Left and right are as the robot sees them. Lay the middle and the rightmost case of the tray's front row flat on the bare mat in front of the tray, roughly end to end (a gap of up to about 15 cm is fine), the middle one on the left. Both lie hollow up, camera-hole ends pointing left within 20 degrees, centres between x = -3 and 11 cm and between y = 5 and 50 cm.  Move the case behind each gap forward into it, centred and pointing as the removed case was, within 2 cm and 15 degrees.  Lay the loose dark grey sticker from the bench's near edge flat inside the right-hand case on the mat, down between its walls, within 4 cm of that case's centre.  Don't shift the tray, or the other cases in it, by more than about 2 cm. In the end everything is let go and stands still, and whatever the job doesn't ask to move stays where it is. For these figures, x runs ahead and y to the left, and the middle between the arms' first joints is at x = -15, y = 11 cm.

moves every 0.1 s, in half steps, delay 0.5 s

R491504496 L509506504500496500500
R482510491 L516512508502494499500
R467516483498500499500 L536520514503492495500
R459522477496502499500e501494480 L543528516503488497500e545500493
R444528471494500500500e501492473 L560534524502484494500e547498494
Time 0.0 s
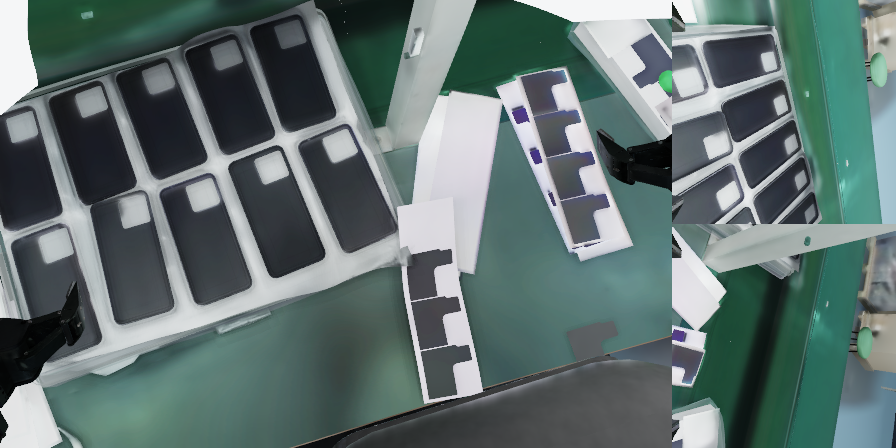C577 R580653323461557572586495550108e599650208 L420660278500561579600500500107e460651172

R437534465492498500500 L566540524498482491500
R431534465494500498500 L574540526497484489500
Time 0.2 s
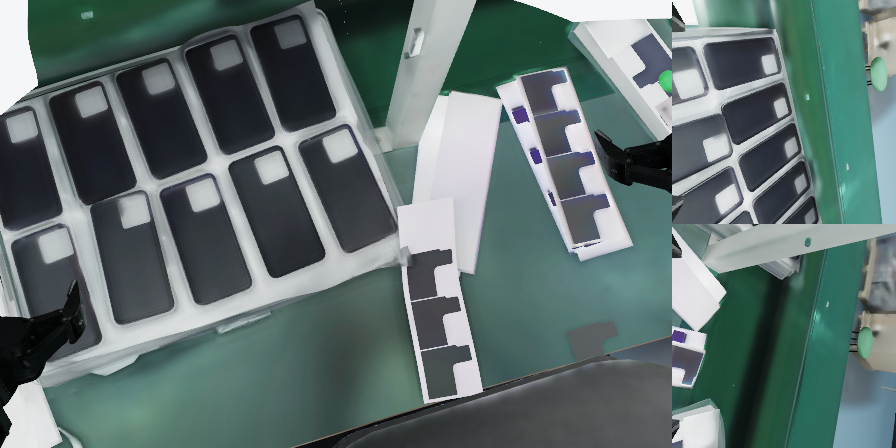C577 R579654322461557572586495550108e599650207 L421661279498560580600500502107e463652172

R429534463494500500500 L570538525492484490500
R428534460493500502500 L569538522485484488500
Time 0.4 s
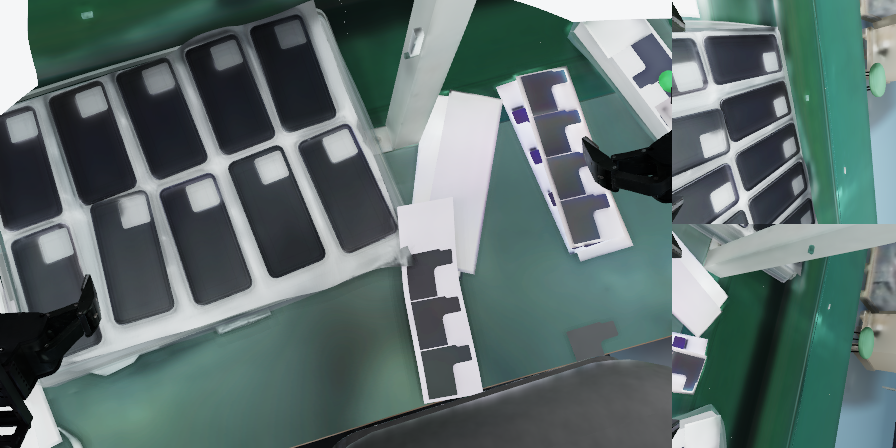C577 R575656320462557573587495549108e598649205 L424664281494559580600500507107e468652172

R431534463494500500500e498492477 L568532526481484485500
R429534465494500500500e502492484 L555522525478486482500
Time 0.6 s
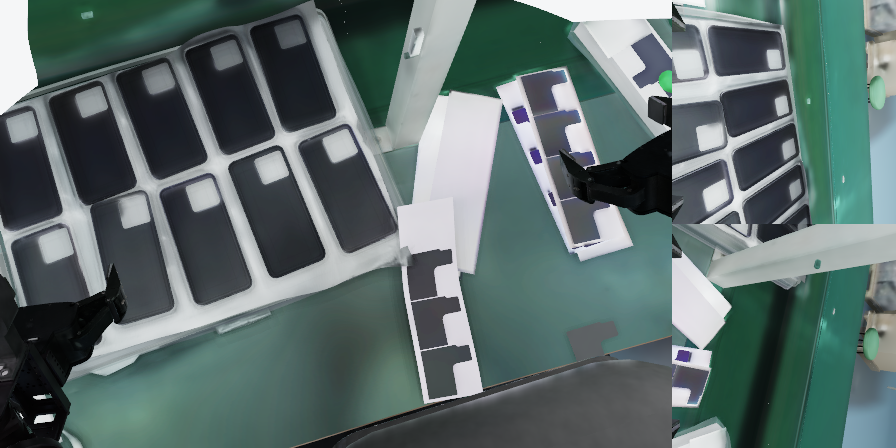C577 R569659317462560571587496549108e597648202 L430668284489560580599497515107e471651171

R433534464494500498500 L542520519474488481500
R429536465492500500500 L529516516470488482500e468514599
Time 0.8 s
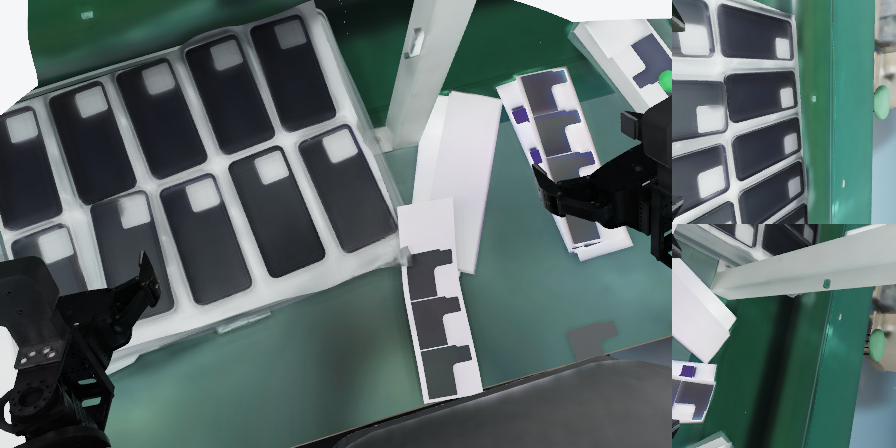C577 R562662314463561570587496549108e595648199 L437672286486562577597494522107e473652172

R426536468492502500500 L529516516464490478500e460510603
R424534476492502498480 L525514515459492477481e401498584
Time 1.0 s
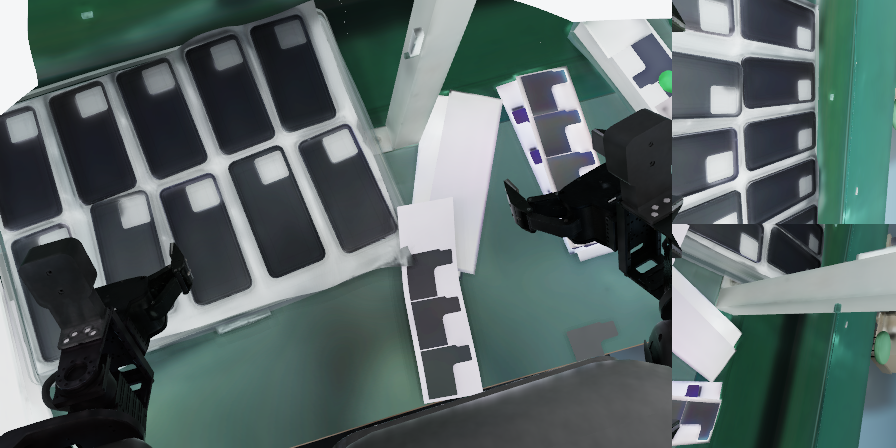C577 R555666311464562569588497548108e594647197 L445676288485568571595490529107e472653177

R423532480492502498480e472512520 L520514511452496477481e291464555
R423528486493504496485e466516528 L516522502445500479486e213410554
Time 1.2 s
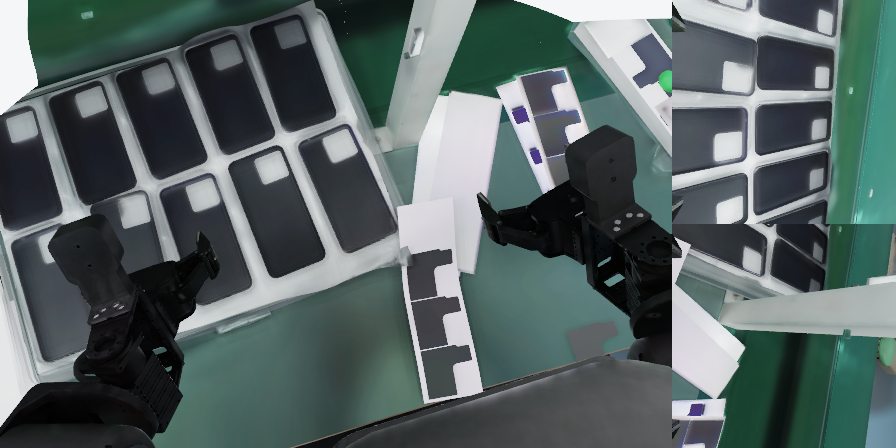C577 R549669307465564569588497548108e593647195 L450678289487574566594487533107e470655183

R424528488491504494500 L506538487437502488500e245388573
R419526493491504496500 L493550480436504498500e314382594
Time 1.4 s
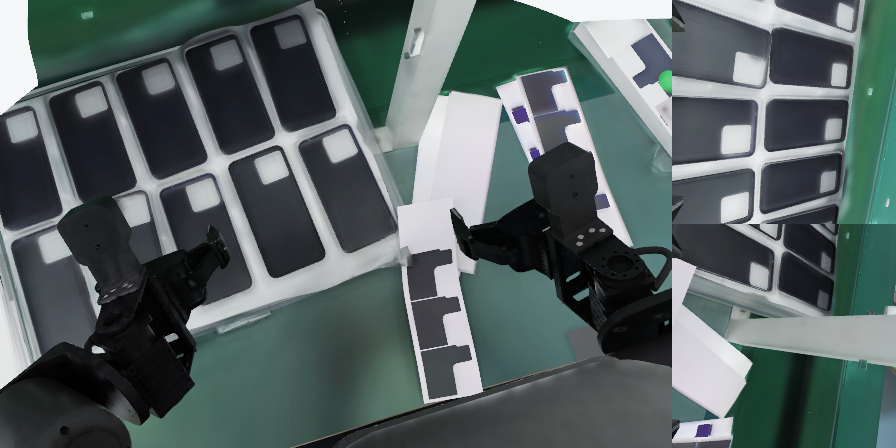C577 R542673304466566567589498546108e590647194 L453679290490580559592485537107e466655189

R423524500493506496500 L487538494454508509500
R438520506495504495500 L500522508471512509500
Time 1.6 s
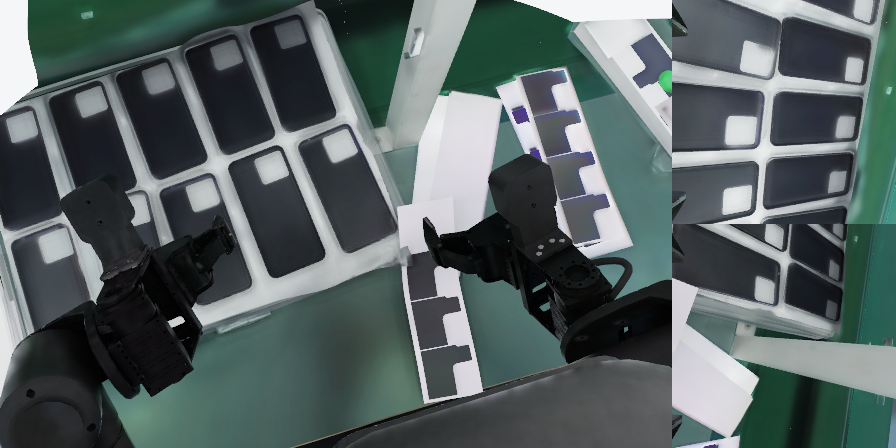C577 R534677302468568566589498545091e586648196 L456678294496584554590480539092e453653194

R448516507495504495500 L499520510477512510500e471444577
R463510507497504497500 L496516507485510510500e483456558
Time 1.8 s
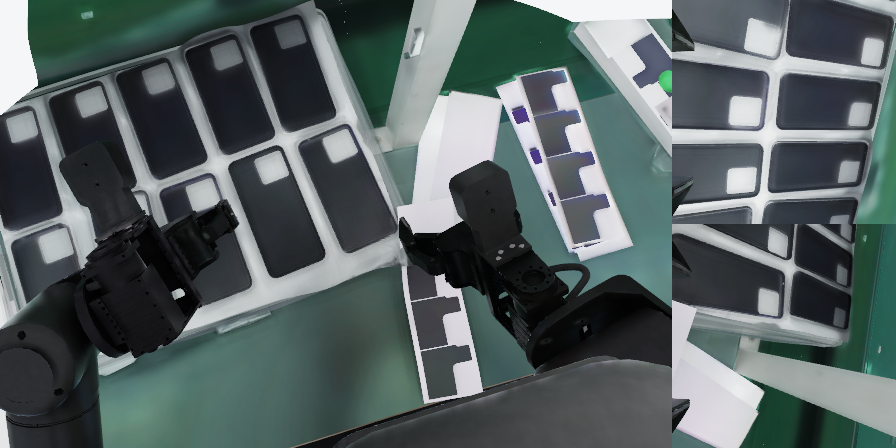C577 R527680300472571564590497543088e583650199 L460680293505593536589480541089e431645201

R473506507499502498500 L494512507491508510500
R489502503 L497506503495504505500
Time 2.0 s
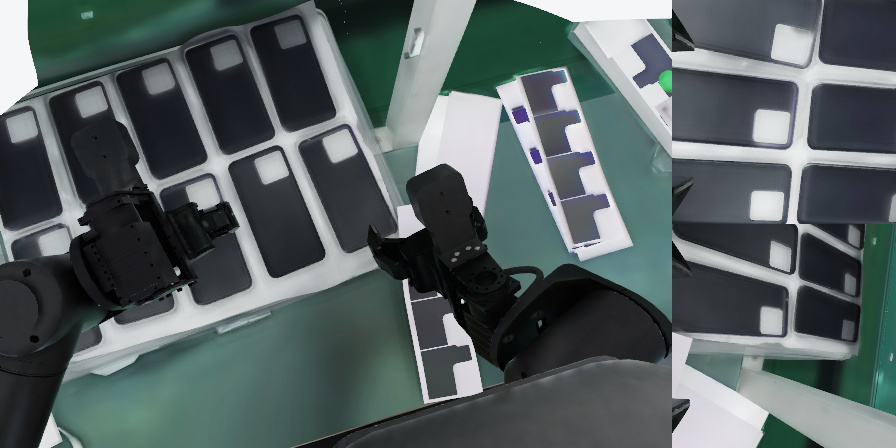C577 R519683300475574563591497541088e580652205 L458684292504598518590489542089e419636210

R495498503
hold
